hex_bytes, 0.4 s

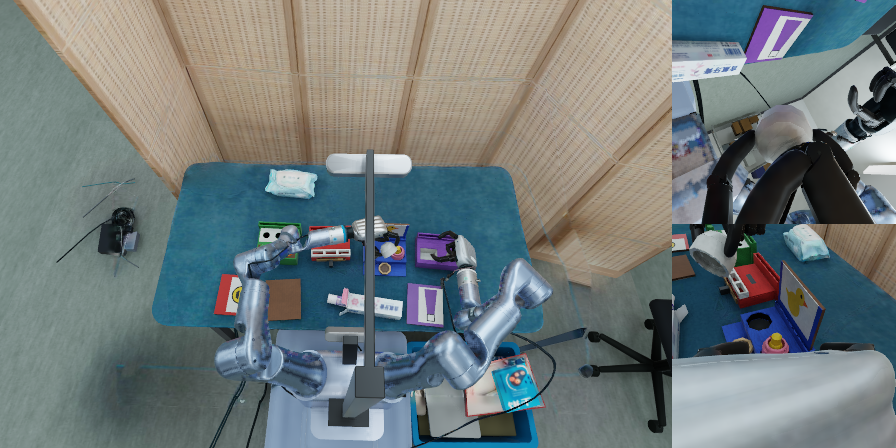R 337 1169 532, -79 43 44, 45 -8 89, 62, tips -12 88 126, -25 137 144, -25 80 84, -39 82 69, -57 80 62. L 171 1158 519, 58 44 -68, 80 -44 40, 49, tips 30 88 122, 57 127 143, 46 80 85, 53 84 62, 67 80 48. Camera 1366, 0 88 47, 100 0 0

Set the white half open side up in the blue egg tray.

8B370C8309107D64965608008008008008008008008008008008008008008008008067D885A5F557068AA05800800800800800800800800800800800800800800800
